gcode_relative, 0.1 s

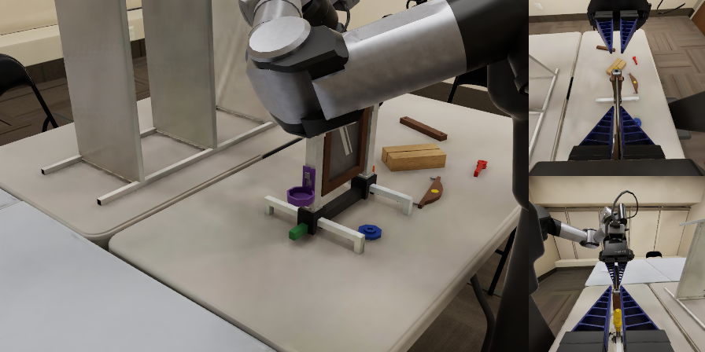R 378 -111 355, 3 100 4, 100 -3 0, 17. L 382 -14 306, -1 -74 -67, -100 3 -1, 13. Camera -206 912 640, 58 -68 -45, -76 -65 0

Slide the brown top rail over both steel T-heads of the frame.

T1 G91 G1 X0.0 Y0.0 Z0.0 A0.0 B0.0 C0.0 S17.5
T2 G91 G1 X0.0 Y0.0 Z0.0 A0.0 B0.0 C0.0 S13.3
